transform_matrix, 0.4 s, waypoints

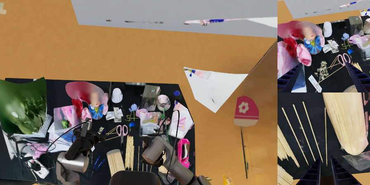R 287 -105 65, 0 1 -100, -20 -98 -1, 25. L 437 213 248, 81 -14 -58, -19 -98 -2, 103. Camera 47 -34 1371, 48 1 -88, 4 -100 1
right matrix: 0.979 -0.204 -0.001 0.287 -0.204 -0.979 0.007 -0.105 -0.002 -0.007 -1.000 0.065; gripper: 0.025
left matrix: 0.562 -0.186 0.806 0.437 -0.124 -0.982 -0.140 0.213 0.818 -0.021 -0.575 0.248; gripper: 0.103

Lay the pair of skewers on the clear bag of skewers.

right matrix: 0.979 -0.202 0.002 0.293 -0.202 -0.979 0.005 -0.108 0.001 -0.005 -1.000 0.047; gripper: 0.019
